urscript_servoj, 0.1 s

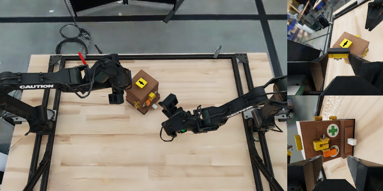R joints 8 99 44 11 43 -56, 59 -54 103, 60 63 -50, -35 -35 -87, 44. L joints 16 78 54 -16 -16 29, 151 93 201, 46 -63 -62, -85 -10 -52, 52. Camera -309 19 1022, 42 1 -91, -1 -100 -1
servoj([0.1367, 1.7274, 0.7683, 0.2001, 0.7531, -0.9853]) # right
rq_move(113) # right
servoj([0.2789, 1.3622, 0.9421, -0.2786, -0.2809, 0.5110]) # left
rq_move(89) # left

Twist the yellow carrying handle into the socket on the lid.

rq_move(114) # right
servoj([0.2519, 1.3825, 0.9534, -0.2375, -0.3221, 0.3306]) # left
rq_move(220) # left
